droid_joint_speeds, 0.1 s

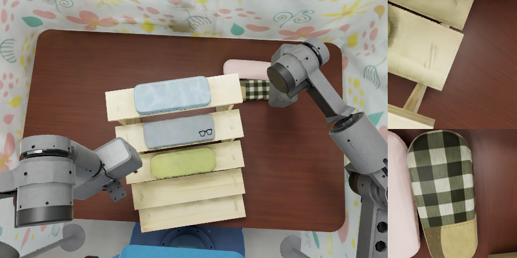R joints -147 -88 43 95 -93 -47, 514 -212 113, 9 3 -100, -100 2 -9, 67. L joints -71 73 -89 -143 100 67, 234 153 274, -11 -8 -99, -56 83 -1, 67. Camera 234 -10 940, 17 1 -98, 6 -100 0

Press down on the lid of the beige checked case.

[0.00, -0.25, -0.50, -0.26, 0.10, -0.31, 0.00, 0.00, 0.00, 0.00, 0.00, 0.00, 0.00, 0.00]
